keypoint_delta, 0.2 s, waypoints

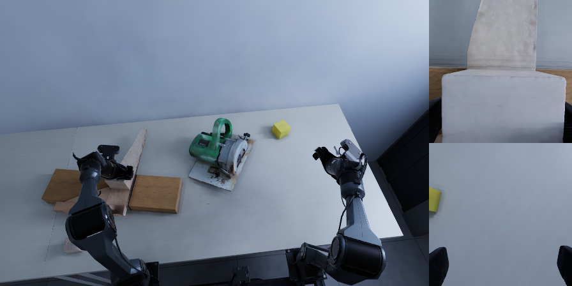R 415 855 464, 15 84 53, 64 32 -69, 99. L -401 928 469, 3 96 29, 100 -1 -8, 99. Camera 1053, -1 83 55, 100 2 0

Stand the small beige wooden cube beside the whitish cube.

R500500500497499503503501497 L501499500506499500497501500
